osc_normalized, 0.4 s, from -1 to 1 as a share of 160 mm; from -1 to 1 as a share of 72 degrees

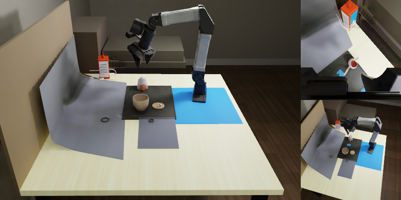R 310 15 158, 41 -23 -88, -47 -88 1, 74. Camera 1 1437 723, 16 -87 -47, -98 -19 0

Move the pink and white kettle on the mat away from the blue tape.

[-0.020, 0.011, -0.206, 0.014, 0.033, -0.059, -1.00]
